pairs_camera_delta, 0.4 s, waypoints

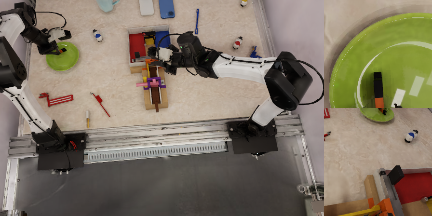R -31 -186 853, -85 -9 52, 14 -99 5, 17. L -483 -265 993, 19 19 96, 40 88 -25, 29. Camera 912, 0 -28 -96

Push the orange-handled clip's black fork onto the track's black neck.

R: position x=+0 y=+0 z=+0 grip=-1 | L: position x=+2 y=+2 z=+11 rotation rx=-0.3 ry=-0.7 rz=-0.5 grip=+1
